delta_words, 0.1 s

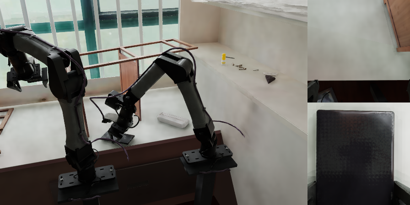R -169 712 970, -34 93 13, 37 1 93, 72. L -474 425 906, -7 90 44, 96 -6 28, 90. Camera 728, 0 48 88, 100 0 0

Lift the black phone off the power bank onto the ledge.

R left 8 down 3 away 5 tipaway 1 tipleft 2 close 41 L right 0
